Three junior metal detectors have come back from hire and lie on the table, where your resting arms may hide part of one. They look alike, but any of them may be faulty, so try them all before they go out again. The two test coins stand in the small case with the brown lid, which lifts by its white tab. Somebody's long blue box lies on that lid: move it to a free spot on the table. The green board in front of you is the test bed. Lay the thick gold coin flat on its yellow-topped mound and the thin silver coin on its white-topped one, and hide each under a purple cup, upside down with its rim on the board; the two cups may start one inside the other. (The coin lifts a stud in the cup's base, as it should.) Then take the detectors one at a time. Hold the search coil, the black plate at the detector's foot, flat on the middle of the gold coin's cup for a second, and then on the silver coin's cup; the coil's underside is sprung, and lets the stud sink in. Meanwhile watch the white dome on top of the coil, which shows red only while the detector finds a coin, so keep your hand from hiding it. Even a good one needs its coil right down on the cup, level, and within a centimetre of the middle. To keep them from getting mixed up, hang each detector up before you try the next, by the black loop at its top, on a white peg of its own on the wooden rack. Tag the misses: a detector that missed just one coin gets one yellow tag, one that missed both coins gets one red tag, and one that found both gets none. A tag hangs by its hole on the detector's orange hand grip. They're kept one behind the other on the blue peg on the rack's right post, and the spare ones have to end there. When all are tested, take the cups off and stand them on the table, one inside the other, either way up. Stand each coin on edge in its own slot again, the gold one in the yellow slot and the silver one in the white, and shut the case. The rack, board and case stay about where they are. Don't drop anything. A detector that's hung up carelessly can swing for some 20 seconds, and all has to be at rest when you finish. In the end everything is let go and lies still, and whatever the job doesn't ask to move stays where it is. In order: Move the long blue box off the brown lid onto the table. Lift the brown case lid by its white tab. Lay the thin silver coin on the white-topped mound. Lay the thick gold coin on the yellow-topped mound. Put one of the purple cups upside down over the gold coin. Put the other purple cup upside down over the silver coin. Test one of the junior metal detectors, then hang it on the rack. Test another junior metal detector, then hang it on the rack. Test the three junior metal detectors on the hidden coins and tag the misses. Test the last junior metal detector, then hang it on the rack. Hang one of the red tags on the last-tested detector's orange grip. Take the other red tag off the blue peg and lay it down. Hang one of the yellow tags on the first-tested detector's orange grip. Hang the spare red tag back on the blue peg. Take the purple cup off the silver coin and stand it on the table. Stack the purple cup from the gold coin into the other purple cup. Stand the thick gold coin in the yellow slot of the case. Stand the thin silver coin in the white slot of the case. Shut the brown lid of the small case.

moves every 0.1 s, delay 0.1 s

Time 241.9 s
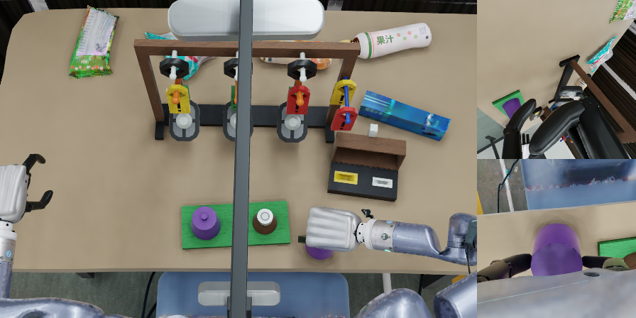C568 R546805325500600499401500510055e613701294 L406776349564560549486446583055e385711278

R500507499
R500507499
R501507499
R501505499
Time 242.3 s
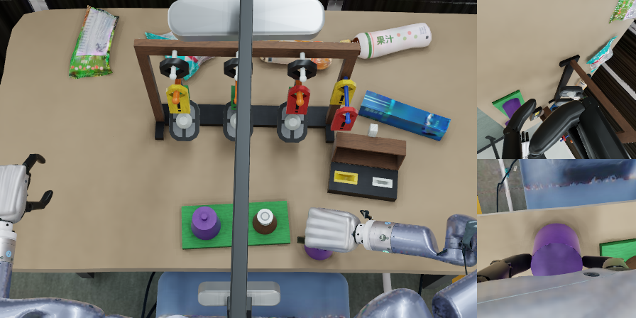C568 R546807325500600499401500510055e613704295 L406776349564560549486446583055e385711278

R501502499500500499526
R501501499500500499526
R501501500500500499516
R501500501500500500505
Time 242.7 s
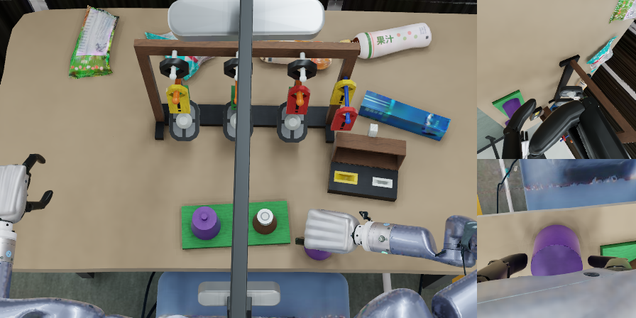C568 R546808325500600499401501510069e613704295 L406776349564560549486446583055e385711278

hold
hold
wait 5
R499485500
R496470500501499500500
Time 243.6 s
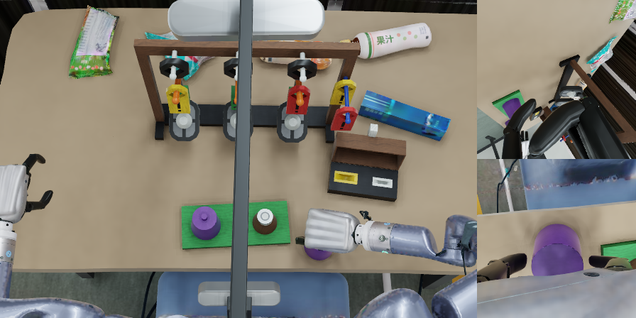C568 R546807325501600498401501510070e613703295 L406776349564560549486446583055e385711278

R478466502502495501500
R463471502502491501500
R459477502502491501500
R464482503502492501500
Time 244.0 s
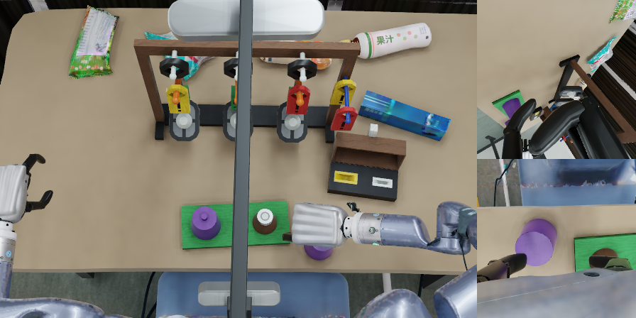C568 R536795325500600501400500502070e611695298 L406776349564560549486446583055e385711278

R469486502502493501500
R466490503502493501505e492506512
R463495504502493500505e489512515
R466496506503493500500
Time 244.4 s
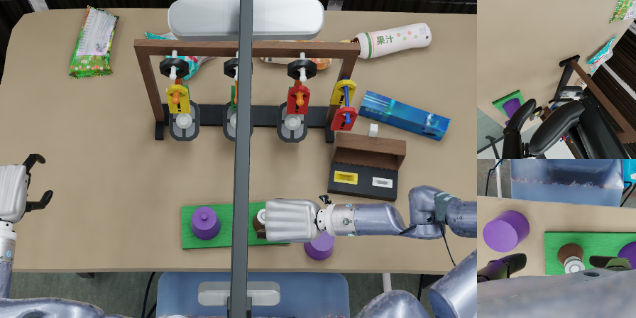C568 R523791326499600503400499492071e607695304 L406776349564560549486446583055e385711278

R466501506502494501500
R465505508503494501500
R465506507503494501500
R465506507502494500500
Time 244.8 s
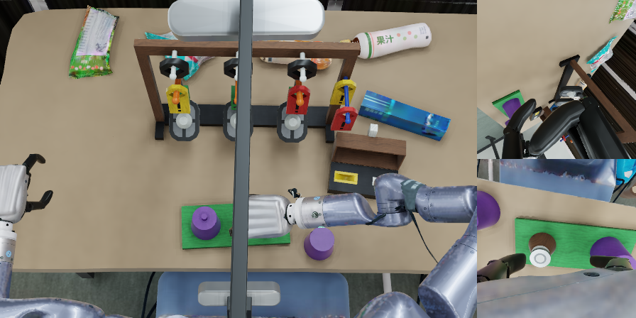C568 R509792329498600507401499483072e600700312 L406776349564560549486446583055e385711278

R465508508502494500500
R467507507502495501500e475515516
R479505503501497500500
R482503503502497500500
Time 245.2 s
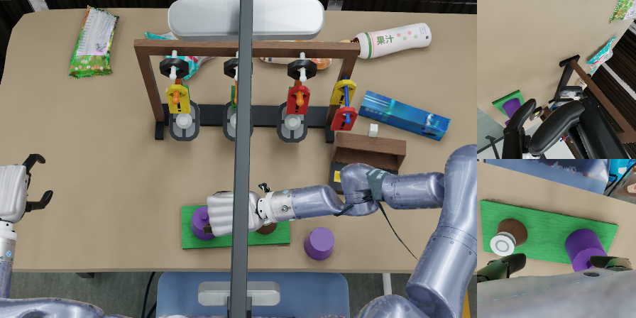C568 R497794332497600509403499476072e590705319 L406776349564560549486446583055e385711278

R482504504502497500500
R483504503501497501500
R486503502501497501500
R489503501
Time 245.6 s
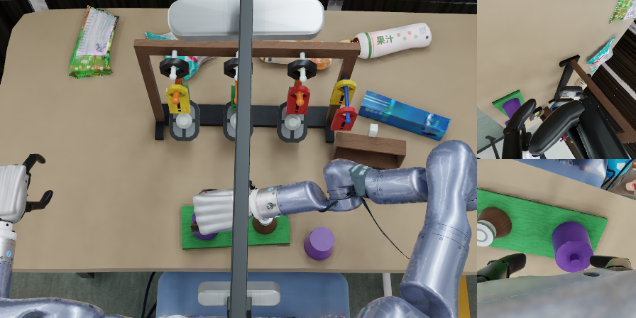C568 R490796334497599511404500472072e584707322 L406776349564560549486446583055e385711278

R491502500
R493502500500499500500
R493502500
R493502500500498500500
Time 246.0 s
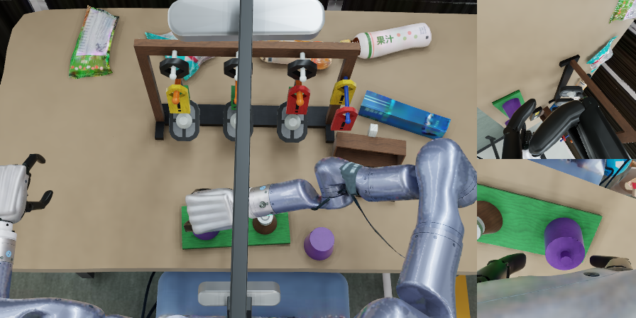C568 R487796335496599512404500471072e581708323 L406776349564560549486446583055e385711278

R493502500
R495502500
R497501498
R499501499
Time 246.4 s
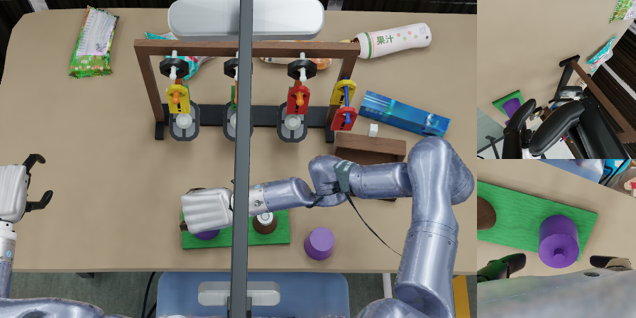C568 R485797335496599512405500469072e579708324 L406776349564560549486446583055e385711278

hold
hold
R500500498
hold
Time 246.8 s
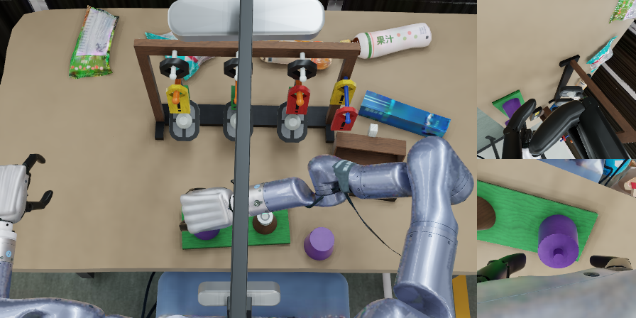C568 R485797335496599512405500469072e578708324 L406776349564560549486446583055e385711278

hold
hold
hold
R500506501
R499511501
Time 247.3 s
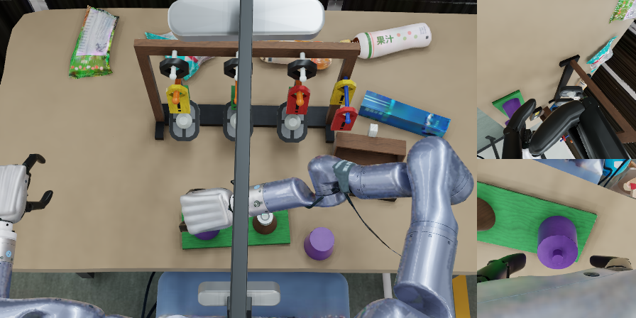C568 R485797335496599512405500469072e578708324 L406776349564560549486446583055e385711278

R500513500
R500507500
R500505500
R499506500
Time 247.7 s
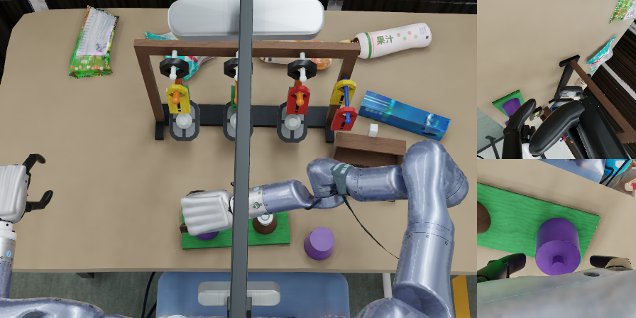C568 R485801335496599512405500469072e578711324 L406776349564560549486446583055e385711278

R499507500
R500507501
R500507501
R500506500
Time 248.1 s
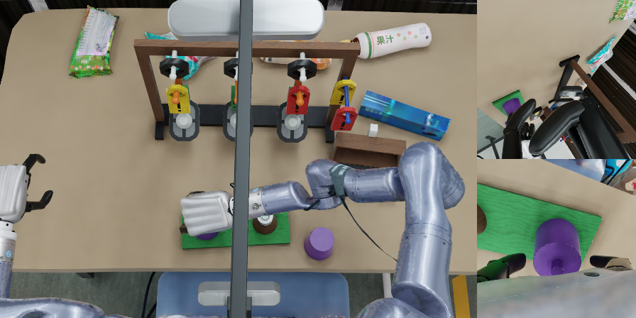C568 R485803336496599512405500469072e577713324 L406776349564560549486446583055e385711278

R499503500501500500462
R500501500501500500462
R499500500500500500484
R499500500500499500488
